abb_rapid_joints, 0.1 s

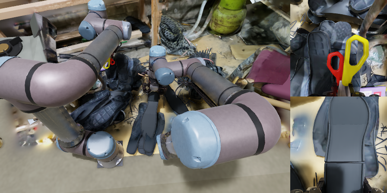R joints 97 -102 130 -107 -86 20, 287 -42 113, -19 4 -98, 22 98 -1, 59. L joints 74 -84 98 -103 -90 -18, 541 209 222, -1 0 -100, -3 100 0, 18. Camera -193 41 914, 52 -3 -85, -8 -100 -1
T_ROB_R: MoveAbsJ [97.1,-101.6,129.9,-107.4,-86.2,20.4], vmax, fine, tool0;
T_ROB_R: g_MoveTo 59.5;
T_ROB_L: MoveAbsJ [73.6,-83.8,97.8,-103.1,-90.0,-17.7], vmax, fine, tool0;
T_ROB_L: g_MoveTo 18.5;

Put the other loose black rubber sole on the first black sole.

T_ROB_R: MoveAbsJ [92.2,-90.4,116.4,-97.7,-88.7,3.2], vmax, fine, tool0;
T_ROB_R: g_MoveTo 19.0;
T_ROB_L: g_MoveTo 0.0;
